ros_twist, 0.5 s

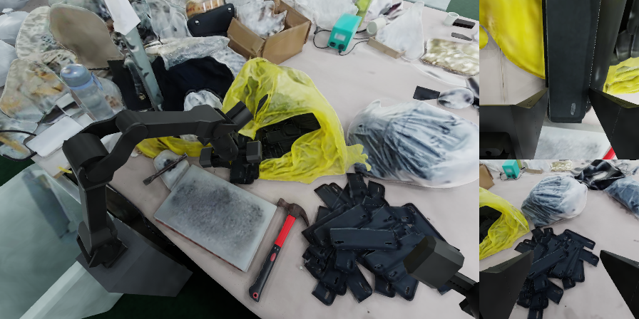R 350 -306 290, 77 1 -63, 2 -100 0, 86. L 407 172 35, 19 -23 -96, 50 -82 29, 49. Camera 106 -46 681, 43 30 -85, 57 -82 0

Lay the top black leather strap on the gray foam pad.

right_twist: {linear: {x: 0.000, y: 0.000, z: 0.000}, angular: {x: 0.00, y: 0.00, z: 0.00}}
right_gripper: {position: 0.086}
left_twist: {linear: {x: -0.044, y: -0.017, z: 0.087}, angular: {x: 0.00, y: 0.00, z: 0.00}}
left_gripper: {position: 0.044}
